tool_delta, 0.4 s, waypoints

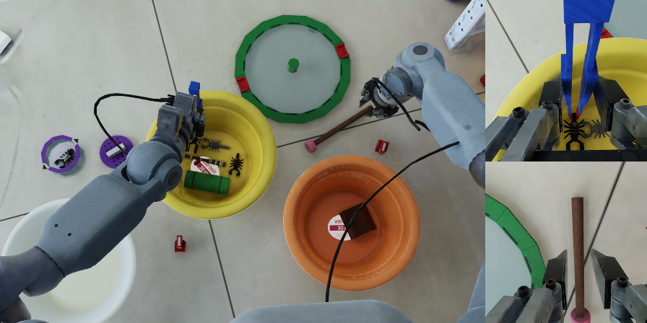R 290 1366 456, -16 99 5, 54 13 -83, 23. L -105 1285 435, 19 74 65, 97 -3 -25, 25. Camera 1433, 0 97 23, 100 0 0

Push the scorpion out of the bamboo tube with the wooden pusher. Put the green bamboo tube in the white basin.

R499499499500500500501 L512503484499499501488
